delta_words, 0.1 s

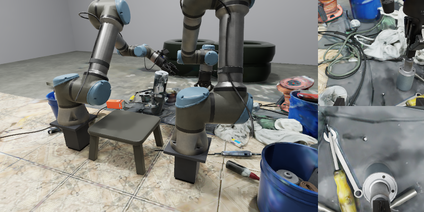R 285 453 1180, 0 100 0, 93 0 -37, 4. L 124 342 1368, 78 50 -38, -44 0 -90, 75. Camera 620, 0 40 92, 100 0 0

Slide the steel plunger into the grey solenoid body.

R down 2 near 1 tipaway 0 close 3 L right 0 tipaway 0 open 1
